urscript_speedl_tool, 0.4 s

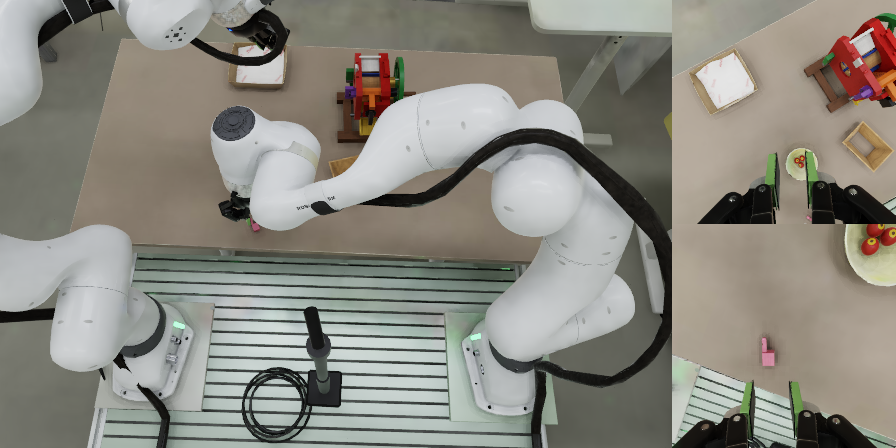R -164 1003 435, -3 100 -3, 92 4 39, 33. L -119 745 679, 21 92 33, 90 -5 -44, 28. Camera 1076, 1 92 38, 100 -1 0

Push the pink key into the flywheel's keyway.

speedl(in_tool([-0.006, -0.017, 0.019, -0.06, 0.00, 0.00]), a=5) # right
rq_move(158) # right
speedl(in_tool([0.000, 0.000, 0.000, 0.00, 0.00, 0.00]), a=5) # left
rq_move(177) # left
